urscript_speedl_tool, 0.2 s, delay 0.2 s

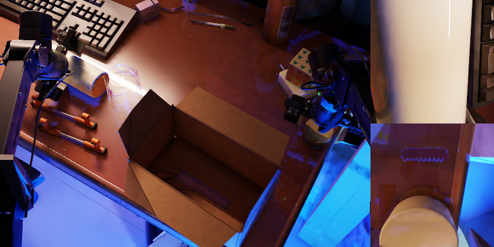R 272 849 490, 9 99 15, 90 -2 -44, 83. L -279 842 655, 12 84 52, 46 -51 72, 74. Camera 874, -1 86 52, 100 2 0

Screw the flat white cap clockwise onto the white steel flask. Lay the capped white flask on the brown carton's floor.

speedl(in_tool([-0.001, -0.002, 0.002, -0.03, -0.01, 0.00]), a=5) # right
rq_move(197) # right
speedl(in_tool([0.003, 0.008, -0.005, 0.00, 0.00, 0.00]), a=5) # left
rq_move(44) # left
